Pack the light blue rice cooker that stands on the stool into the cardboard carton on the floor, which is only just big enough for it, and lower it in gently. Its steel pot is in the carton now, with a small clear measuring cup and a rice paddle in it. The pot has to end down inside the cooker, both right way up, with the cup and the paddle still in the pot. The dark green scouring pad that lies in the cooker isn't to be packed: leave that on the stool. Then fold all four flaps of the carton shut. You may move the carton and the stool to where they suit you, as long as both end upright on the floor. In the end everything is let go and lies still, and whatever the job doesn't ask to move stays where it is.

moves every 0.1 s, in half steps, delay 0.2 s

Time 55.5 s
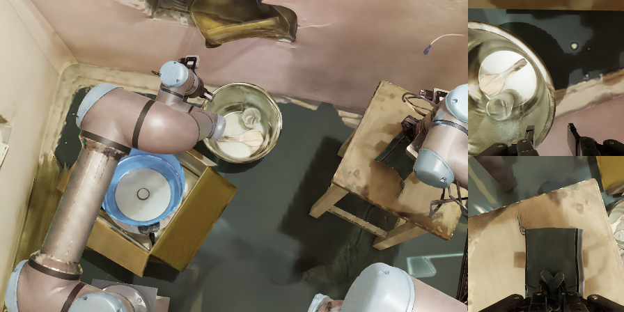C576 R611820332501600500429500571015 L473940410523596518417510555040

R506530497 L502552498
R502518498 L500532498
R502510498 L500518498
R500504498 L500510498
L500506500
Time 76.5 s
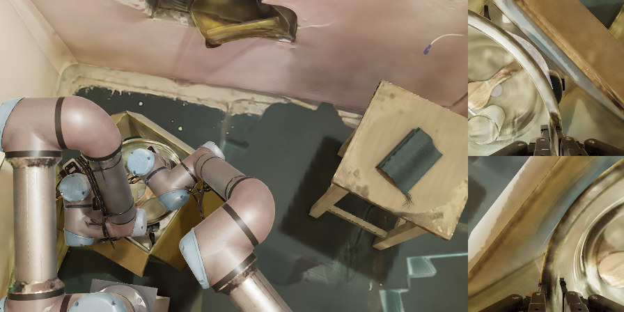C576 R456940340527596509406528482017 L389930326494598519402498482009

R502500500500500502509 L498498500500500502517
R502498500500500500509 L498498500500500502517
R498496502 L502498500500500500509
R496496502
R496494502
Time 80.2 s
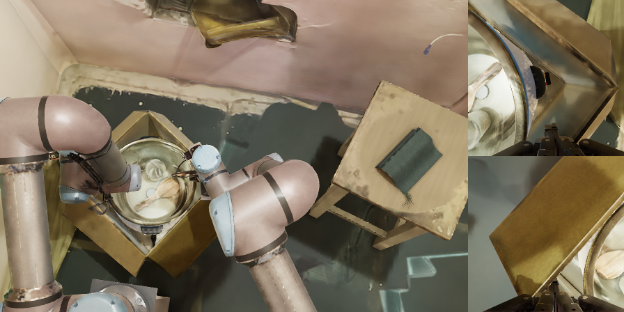C576 R481930331499600501400499506000 L389932344500600500401500512000

R494502515500490500500 L484500482500494500500
R497504506 L491502487
R500506502 L493502493
R502506498 L495502494
R502506498 L498502496
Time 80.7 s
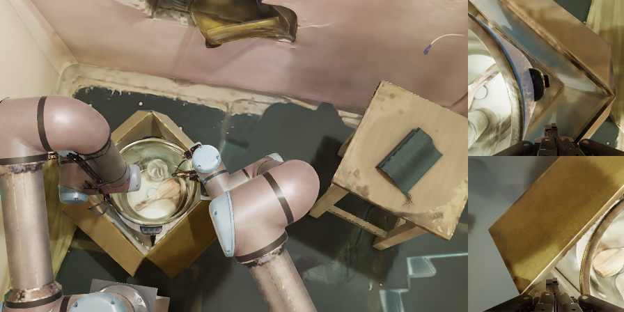C576 R480930333499600501400499502000 L387932342501600500400500507000

R504504496 L498502496
R502502498 L500502496
hold
hold
hold
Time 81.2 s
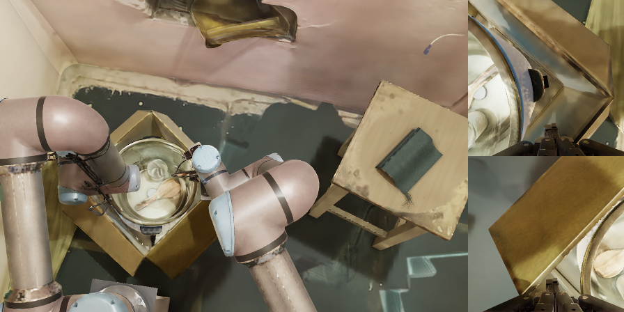C576 R481931333500600500400500501000 L387932341501600500400501507000

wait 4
R498498500 L496498496
R498498498 L491498491500498500500
R497496494500498500500 L484496482500494500500
R497494492500496500500 L479496474500492502500
R497494490 L477494470500492502500
R495492489500494498500 L472492469500490502500
R495492489500494498500 L470492467500490500500
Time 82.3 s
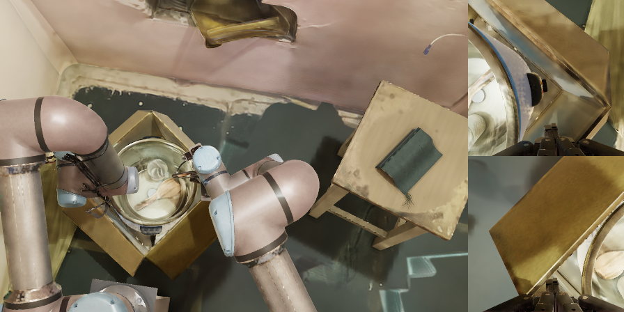C576 R481931332500600500400500501000 L385932339500600500400500505000

R494492487500494498500 L470492465500490500500
R497494490 L475492475500492500500
R501494488 L476492481502494500500
R502494486 L474492485502494500500
R504494481498500500500 L479492496502498500500
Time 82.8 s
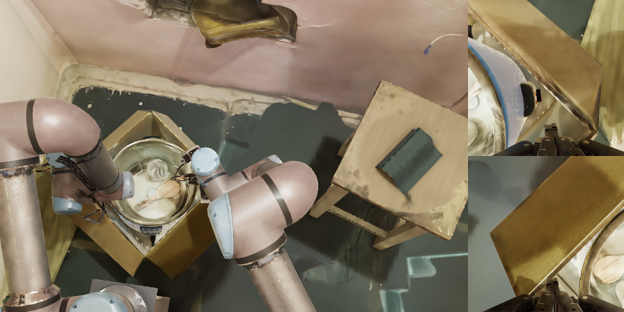C576 R480930330500600500400500498000 L381932333500600499400500501000

R506494479500502500500 L485494508502502500500
R507496473498508500500 L494494519500508500500
R505498471500510500500 L501496528500512500500
R503500475500510500500 L503496526500510500500
R503500475500510500500 L505496528500512500500
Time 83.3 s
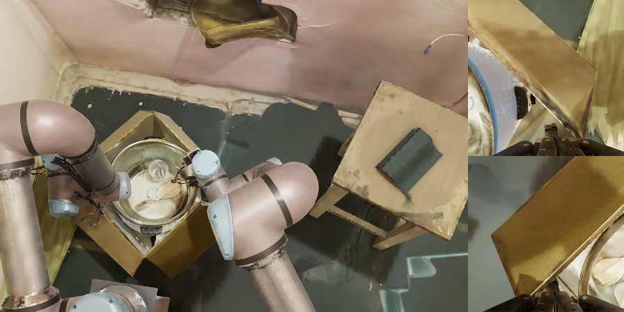C576 R481929328500600500400500500000 L379931333500600499400500501000

R504502477500510498500 L506494532502510502500
R504502477498512498500 L508494531502512502500
R502502480498510498500 L505494528502510502500
R502500482498510498500 L505494528502510500500
R502500482500508500500 L505494526502508500500
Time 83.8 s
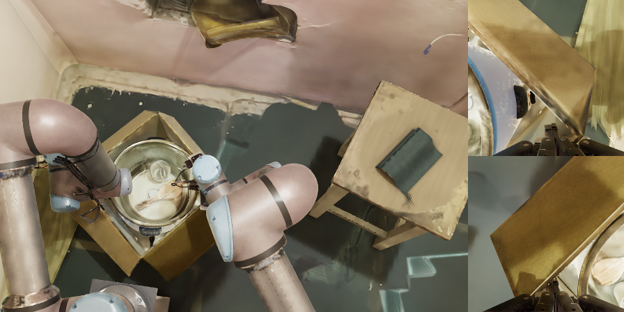C576 R481929325500600500400500506000 L380931336500600499400500507000

R502500482500508500500 L505494526502508500500
R502500482500508500500 L507494525502508500500
R502502482500506500500 L507496523502508500500
R500502484498506498500 L504496522502508500500
R500502486 L504496522502506500500
